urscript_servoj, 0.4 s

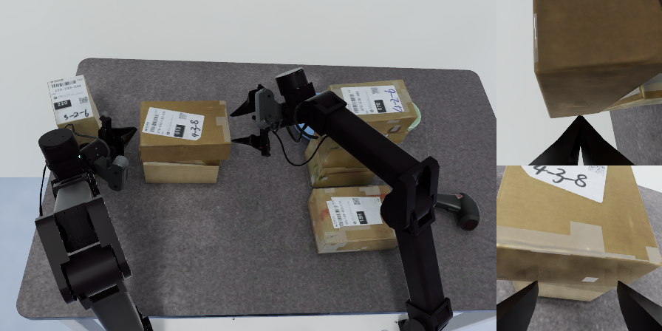R joints 30 133 123 -36 -36 -53, 462 88 172, 18 79 -59, 96 0 29, 64. L joints 23 98 52 25 59 110, 446 331 180, 78 -59 -20, -14 15 -98, 0. Camera -116 189 911, 53 -14 -84, -8 -99 11
servoj([0.5319, 2.3262, 2.1406, -0.6296, -0.6266, -0.9291]) # right
rq_move(73) # right
servoj([0.4047, 1.7120, 0.9131, 0.4350, 1.0213, 1.9273]) # left
rq_move(255) # left

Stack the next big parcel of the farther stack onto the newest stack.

servoj([0.5414, 2.3775, 2.2313, -0.6346, -0.5764, -1.0187]) # right
rq_move(108) # right
servoj([0.3646, 1.7003, 0.9000, 0.4884, 0.9489, 1.8718]) # left
